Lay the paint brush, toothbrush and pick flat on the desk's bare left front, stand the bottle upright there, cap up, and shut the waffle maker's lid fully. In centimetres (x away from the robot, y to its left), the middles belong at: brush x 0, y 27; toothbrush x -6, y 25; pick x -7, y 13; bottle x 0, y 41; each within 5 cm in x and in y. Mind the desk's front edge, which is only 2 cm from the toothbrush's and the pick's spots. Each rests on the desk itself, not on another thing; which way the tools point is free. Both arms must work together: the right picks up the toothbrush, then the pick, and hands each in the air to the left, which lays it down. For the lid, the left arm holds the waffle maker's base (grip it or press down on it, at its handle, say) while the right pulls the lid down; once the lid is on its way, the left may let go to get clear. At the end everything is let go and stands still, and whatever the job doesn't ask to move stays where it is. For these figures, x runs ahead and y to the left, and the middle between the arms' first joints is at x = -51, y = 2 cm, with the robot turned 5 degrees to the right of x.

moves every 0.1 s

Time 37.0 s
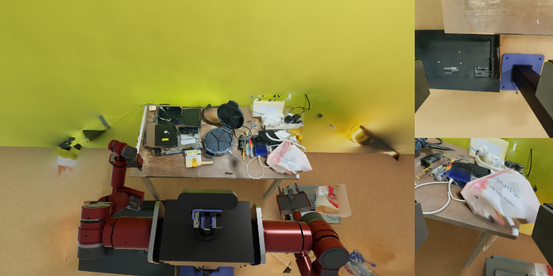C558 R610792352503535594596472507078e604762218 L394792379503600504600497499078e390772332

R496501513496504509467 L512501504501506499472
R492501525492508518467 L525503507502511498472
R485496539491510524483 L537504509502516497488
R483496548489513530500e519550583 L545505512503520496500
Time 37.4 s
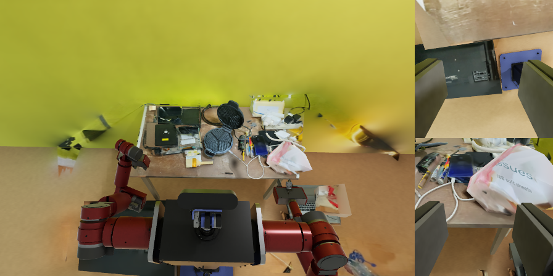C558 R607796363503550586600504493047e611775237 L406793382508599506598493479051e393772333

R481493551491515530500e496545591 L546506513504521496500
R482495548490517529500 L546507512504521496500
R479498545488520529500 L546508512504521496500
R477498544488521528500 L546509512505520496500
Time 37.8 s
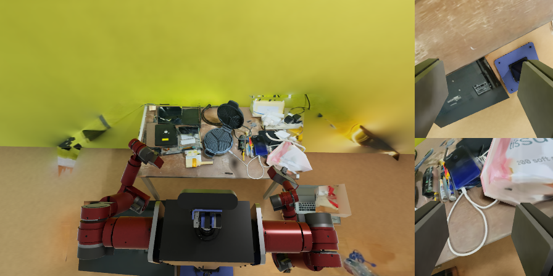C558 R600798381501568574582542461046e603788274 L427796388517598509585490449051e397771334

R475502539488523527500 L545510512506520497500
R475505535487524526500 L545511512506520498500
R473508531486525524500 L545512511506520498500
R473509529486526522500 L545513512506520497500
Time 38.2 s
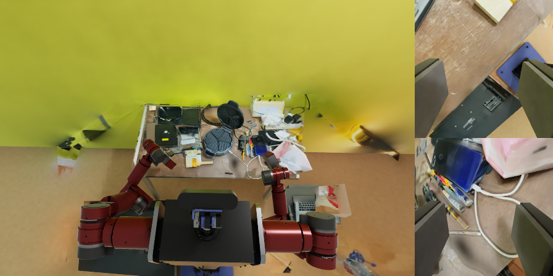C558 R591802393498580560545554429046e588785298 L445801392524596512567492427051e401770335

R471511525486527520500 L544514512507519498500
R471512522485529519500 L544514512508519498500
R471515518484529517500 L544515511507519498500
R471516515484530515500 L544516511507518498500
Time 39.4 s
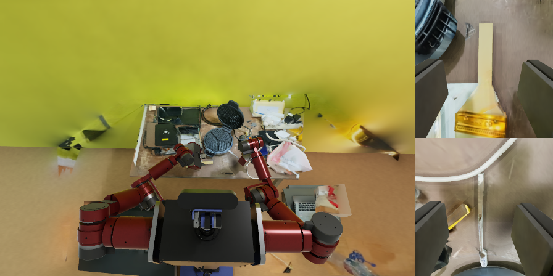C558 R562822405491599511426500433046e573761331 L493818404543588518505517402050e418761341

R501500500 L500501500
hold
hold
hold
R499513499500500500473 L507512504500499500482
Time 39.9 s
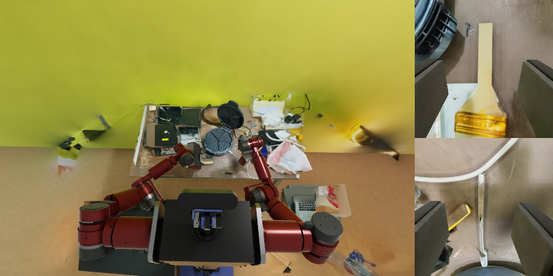C558 R562823406491599511426500433038e574761331 L494819405543588518505518402044e419760341

R499525498500501499473 L515525508500499500482
R500525497499501499489 L512526505500500500495
R500521498 L507524502
R500512499 L502514500
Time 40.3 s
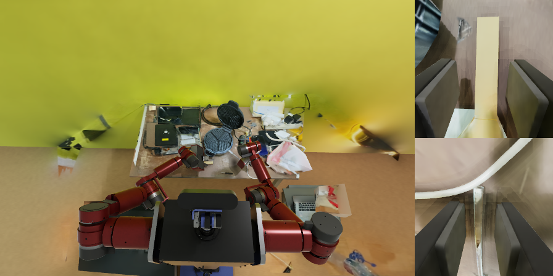C558 R562832405491599510426501433021e574762331 L498829407543588519506518402034e424757342

R500505499 L501505499
hold
hold
hold
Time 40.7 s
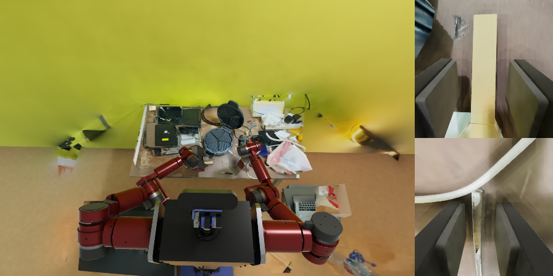C558 R562833405491599510426501433021e575762331 L498830407543588518506518402034e425756341

hold
R500500499500500500480 L500500501500500500466
R500500500500500500480 L500500501500500500466
R500500500500500500495 L500499500500500500483
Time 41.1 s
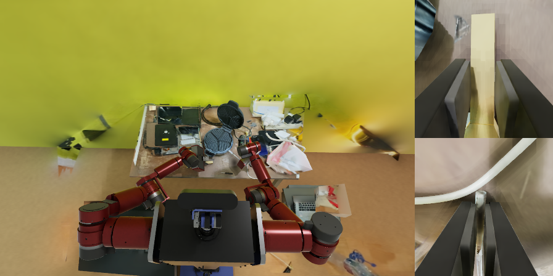C558 R562833405491599510425501433005e575762331 L498830407543588518506518402016e425756342

L500500500499500500484
L499501500499500500484
L500499500500500500484
R504492496 L500484500
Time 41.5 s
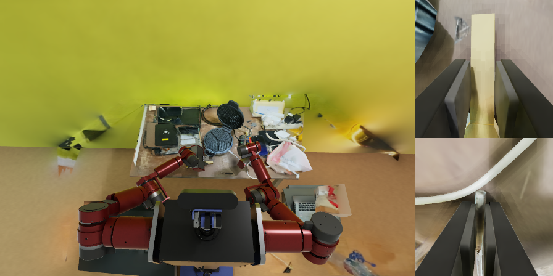C558 R562832404492599510425500433005e574763330 L498829407543588518506517402016e424756342

R508483492 L499469500
R508473492 L479469500501501500490
R507466492 L458474498
R491469493501495502496 L445489498500502500490
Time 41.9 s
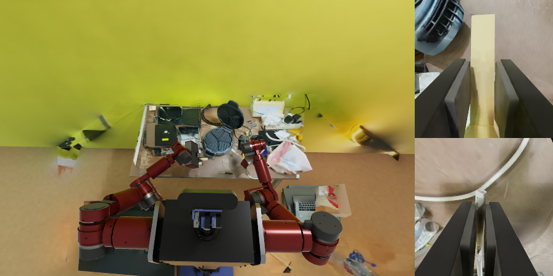C558 R564820401491599510426500432005e573764328 L486816406543588517504518402016e413762341

R477475493502491502496 L440500499
R468486493502488502496e495499497 L438504498499502500490
R462495494502486503496e497499497 L438504498
R464499494501486502496 L437503498500501501490
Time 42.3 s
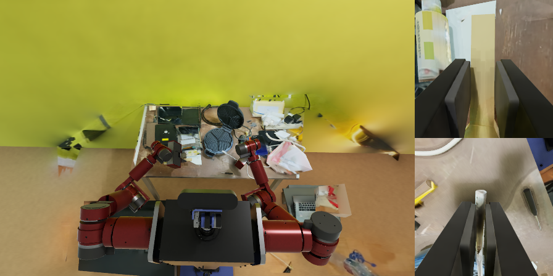C558 R550815398485598510440499420005e569763327 L460817406544588516500517401016e395767338

R461499493501485503496 L438503497500502501490
R461498493502485503496 L446509498500502500490
R461499493502486502496 L454515499
R461499493501486502496 L474522499
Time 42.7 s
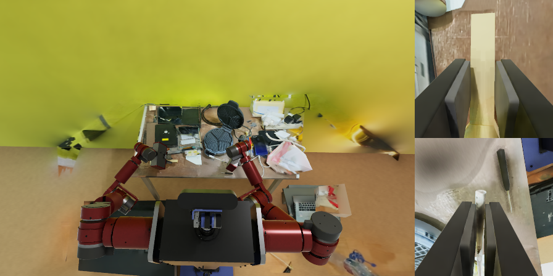C558 R533815395479597509459499409005e565760326 L440822405544588515498518402016e381769334

R461498493501486503496e497491505 L492526500
R465497494502487503496e499492505 L498520499
R473499496502488501496 L500513499
R477499496501491501496 L500508500
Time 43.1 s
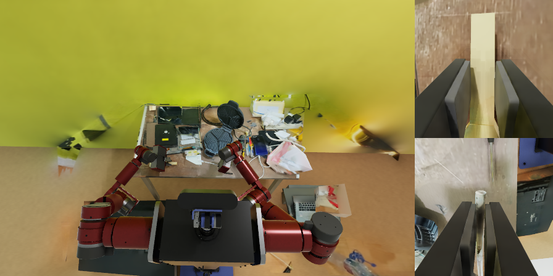C558 R519814393474596506477500403005e563757328 L438829405544588515498518402016e381771332

R483498497500494501496 L500505500
R491499499500496501496 L501502500
R498499501
hold
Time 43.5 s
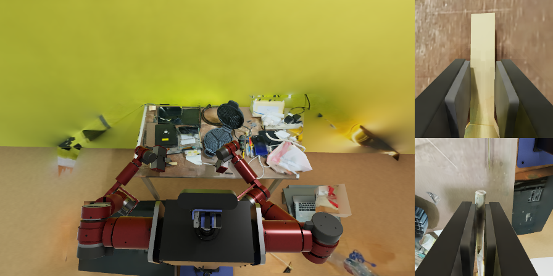C558 R515814393473596505482500402005e561755328 L438830405544589515498517402016e382771332

hold
L500500500500501500517
L500500500500501500517
L500500500500500500510
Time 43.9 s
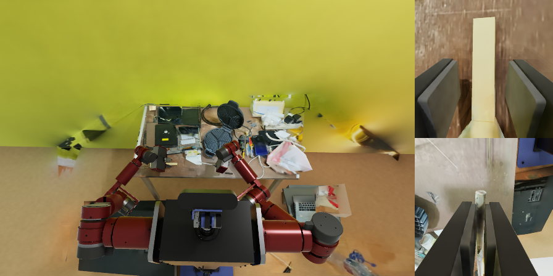C558 R515814393473596505482500402005e561755328 L439830405544588515497517402032e382771332

hold
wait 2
L500485500
L500470500
L514461500499501499500
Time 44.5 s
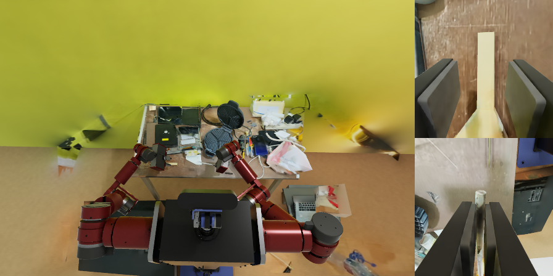C558 R515814393473596505482500402005e561754328 L440822404544589513497516401032e382769334

L527458498498502499500
L543467497497503498500
L553478496496503497500
L557481494496504497500
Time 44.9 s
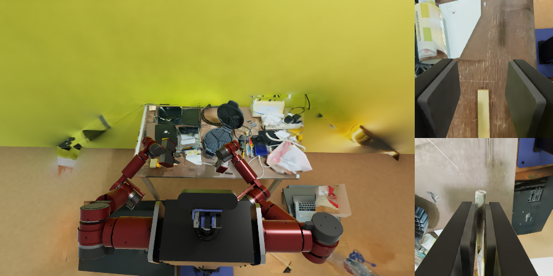C558 R515814393473596505482500402005e561754328 L458810402547588506494510401033e392764341

L557482493496504497500
L557482493496503496500
L556482494496504497500
L554486494496504498500
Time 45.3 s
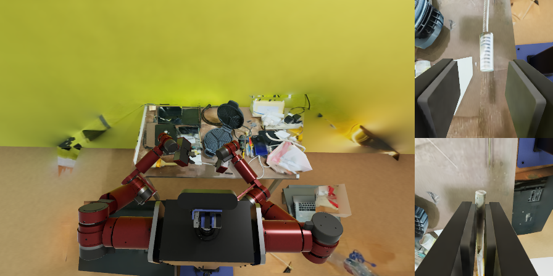C558 R515814393473596505482500402005e561754328 L479804399550586498489505401033e406758345

L553489494496503497500
L541501494497502498500
L530513496
L521518497
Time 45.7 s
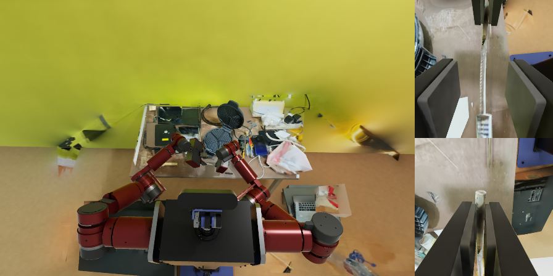C558 R515814393473596505482500402005e561754328 L498806396552585494487501401033e420751347

L514517497
L509513498
L506509498
L504506499
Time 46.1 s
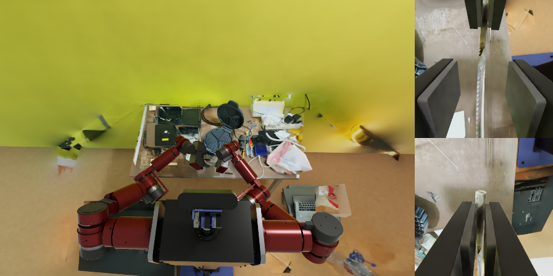C558 R515814393473596505482500402005e561754328 L501811395552585493487501401033e424750346

L503504500
hold
hold
hold
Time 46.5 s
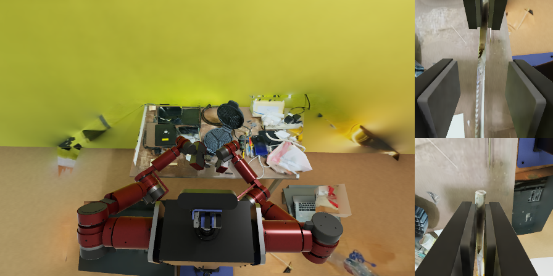C558 R515814393473596505482500402005e561754328 L502812395552585493486501401033e424750346

hold
L500500500500500499467
L500500500500500500467
L499500500500500500484
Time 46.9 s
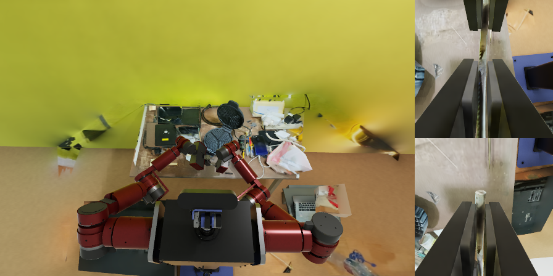C558 R515814393473596505482500402005e561754328 L502812395552585493486501401006e424750346

L500500500500500500495
L500500500499500500495
L500500500499500500495
hold
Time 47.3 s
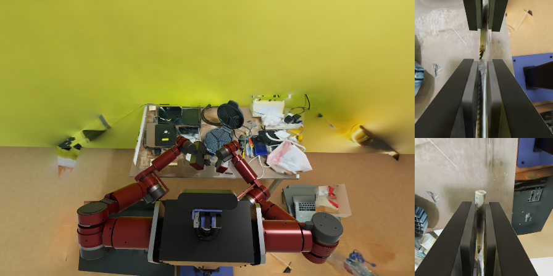C558 R515814393473596505482500402005e561754328 L502812395552585493486500401006e424749346

hold
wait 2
R500500500500501500536
R500500500500501500536
R500500499500499500521
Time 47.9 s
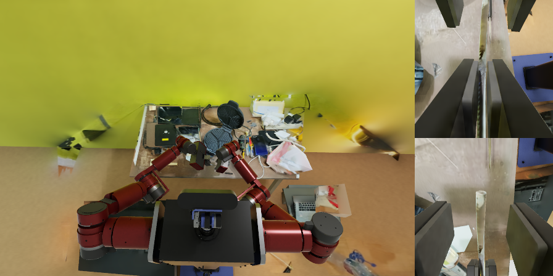C558 R515814393473596505481500402038e561755328 L502812395552585493486500401006e425749346

hold
hold
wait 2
R505498500 L484500501
R509495499 L469500503
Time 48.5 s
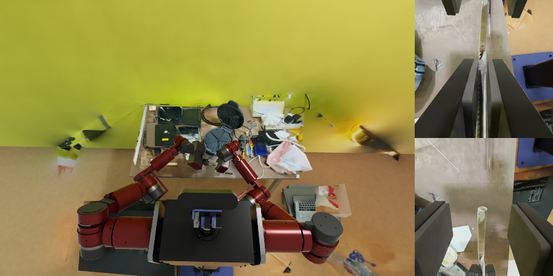C558 R517813393473596505482500402040e562755328 L498811396552585493486500401006e420752346

R514493499 L453505501500499499495
R517492499 L442506499500498498495
R519494498500500498500 L438510497500497497495
R520497496e515509501 L440511495500496496495
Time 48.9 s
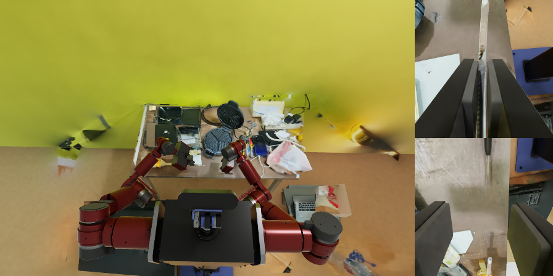C558 R524810391474596505482500402040e564758327 L474813396556582494488501401006e403764341

R519500495500499497500e517509502 L440512493499496497495
R523504496500499495500 L439512493499496497495
R521504496499499495500 L439511494499496496495
R520505495499499495500 L438511494499496497495
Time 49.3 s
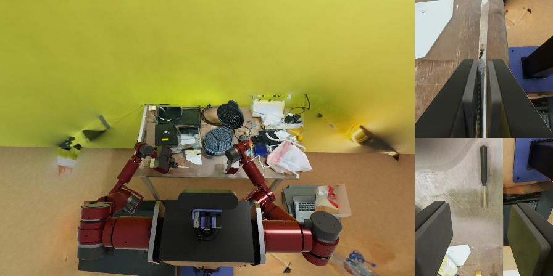C558 R533811389481598503484500401040e570762327 L449817394562579496494500400006e386771333

R518507495500499496500 L445514494500497497495
R517510495500499496500 L451517495500497497495
R514514495499499497500e513508498 L471523497
R510517496499499498500e513507499 L489527499
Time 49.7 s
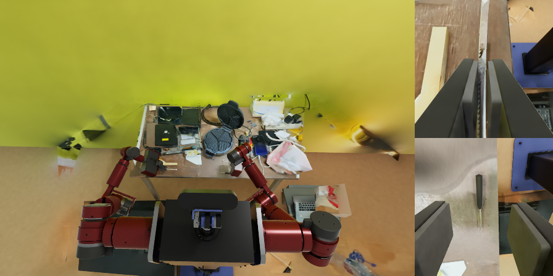C558 R538815387485599502486500401040e573765326 L433824393564577498497501400006e377773327

R509518499 L497520498
R503517499 L499513499
R501513499 L500508499
R500510499 L500505499
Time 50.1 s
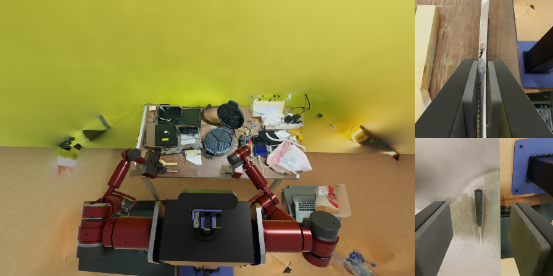C558 R540822387486599502486500401040e575766324 L432831392564577498497500400006e377773327

R500505500 L500503500
hold
hold
hold
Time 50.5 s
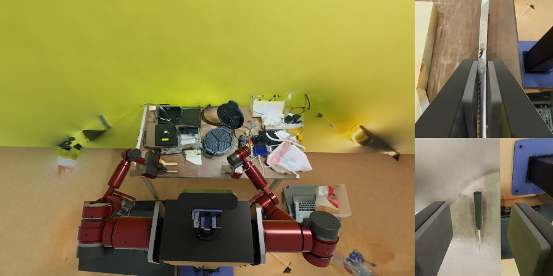C558 R540823387486599502486500401040e575767324 L432831392564577498497500400006e378773327

R501508502500499500481 L500500500500500500519
R501517504500498500481 L500500500500500500519
R501519502500499499494 L500491500500500500508
R501518501 L500483500
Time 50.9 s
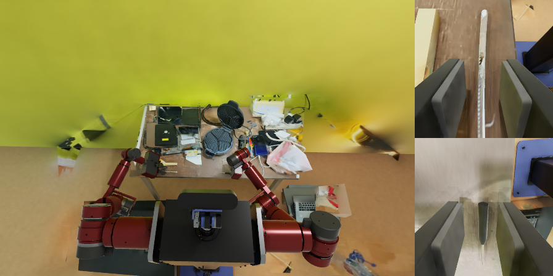C558 R540830388487599502487501401023e575767324 L432829392564577498497500400024e377773327

R501513500 L500476501
R500507499 L500470501
R500504499 L499477501
R500503500 L499486501
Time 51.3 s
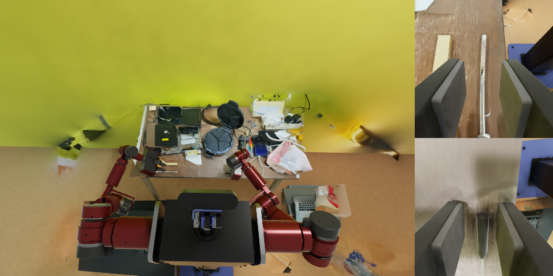C558 R541833388487599502487500401023e575767324 L432818392564577498497500400024e376772328

L500493500
L500498500
hold
hold
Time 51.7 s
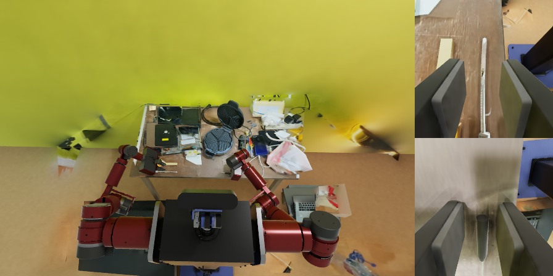C558 R541833388487599502487500401023e575767324 L432817392564577498497500400024e376772328

R500500500500500500477
R500500500500500500477
R500500500500500500493
R500500500500500500493
R500500500500500500493
R500487500 L516496502500501501500
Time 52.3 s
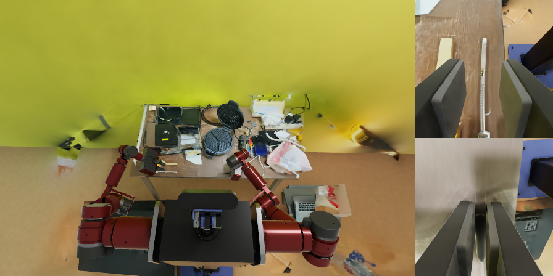C558 R541832388487599502487500401007e575766324 L433817392564577498497500400024e377772328

R500474500 L532492503500502502500
R494464502501500502493 L549486504500503502500
R489458503 L560483505501504503500
R473471506501502504493 L564482506501505503500
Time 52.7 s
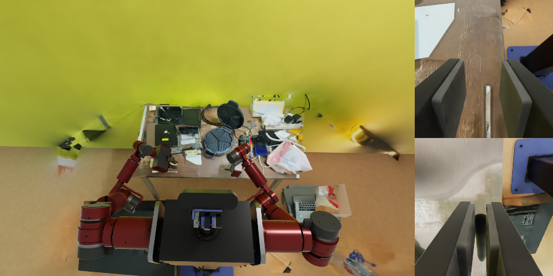C558 R537818388485599502487500401007e573763327 L454812393560580495492500400024e389769335

R457485509501503507494 L565482505500505503500
R457492507501503507494 L563481506501505503500
R461495507501503506494 L564480506501505502500
R470498505500502504494 L563482505501504503500
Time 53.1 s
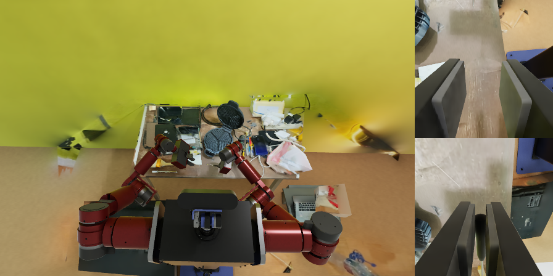C558 R519815392475597505482500402007e567757329 L481805395555583492486500401024e408759344

R479498503500501503494 L562482505501505503500
R489499501e503495505 L554494502500504502500
R497499500e507499504 L544506501501503502500
R504500502 L531514498
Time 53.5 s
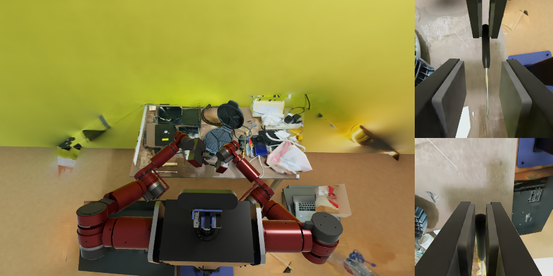C558 R515814393473596505482500402007e567754331 L502806396552585490482500402024e425746348

L519518496
L511516497
L508511498
L505505499
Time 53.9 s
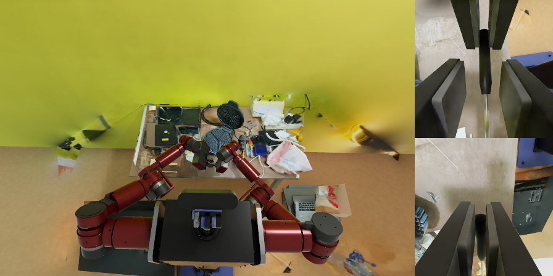C558 R515814393473596505482500402007e567754331 L506812395552585490482500402024e431740347

L503502499
L502501500
Re505500503
Re505500503
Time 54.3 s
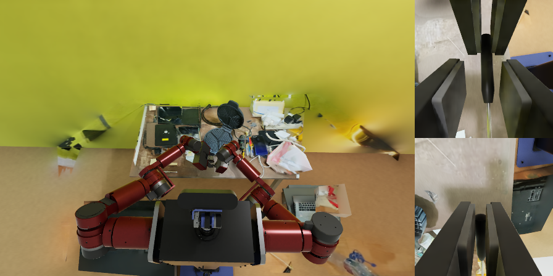C558 R515814393473596505482500402007e568754332 L507813395552585490481500402024e432739347

R502501501
hold
hold
hold
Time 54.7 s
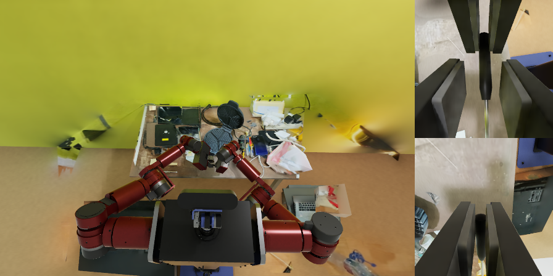C558 R515814393473596505482500402007e568754332 L507813395552585490481500402024e432739347

hold
hold
hold
L500500500500500500476
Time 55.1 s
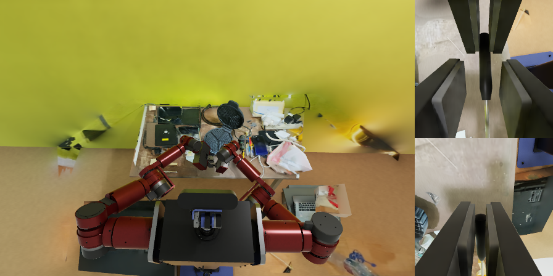C558 R515814393473596505482500402007e568754332 L507813395552585490481500402016e432739347

L500500500500500500476
L500500500500500500492
L500500500500500500493
L500500500500500500493
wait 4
R500500500500500500540
R500500500500500500540
